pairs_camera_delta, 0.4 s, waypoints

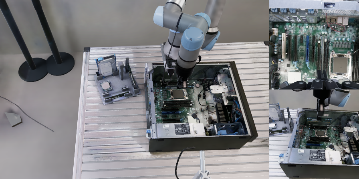R 209 -16 1138, 0 55 83, -5 -83 55, 2. Camera 1158, 0 -55 -83

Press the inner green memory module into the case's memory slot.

position x=+19 y=+0 z=+2 rotation rx=+0.0 ry=+0.8 rz=+1.3 grip=-2
